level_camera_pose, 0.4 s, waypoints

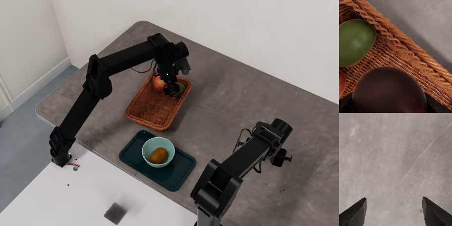R 322 1023 638, 17 89 42, 92 0 -38, 52. L 4 1034 953, 13 99 9, 25 6 -97, 62. Camera 1154, 0 78 63, 100 0 0
R581756410517589542592500462052 L501759488513599509525506403062

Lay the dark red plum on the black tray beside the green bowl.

R581756410517589542592500462053 L502759449510599503486505401022
